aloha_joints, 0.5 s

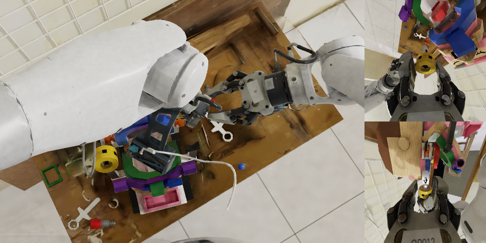R joints -27 -35 -13 -80 128 39 28, 409 -111 264, 9 92 -38, -100 8 -5, 35. L joints -8 -90 28 -78 148 -20 50, 409 -60 317, 6 -12 -99, 69 72 -5, 50. Camera 175 1 1114, 25 -6 -97, -25 -97 0
[-0.146, -1.563, 0.490, -1.361, 2.577, -0.351, 0.878, 0.39, -0.470, -0.604, -0.223, -1.401, 2.228, 0.685, 0.485, 0.28]

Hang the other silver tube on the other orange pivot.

[-0.145, -1.565, 0.490, -1.359, 2.577, -0.350, 0.879, 0.31, -0.475, -0.645, -0.222, -1.422, 2.270, 0.644, 0.433, 0.29]
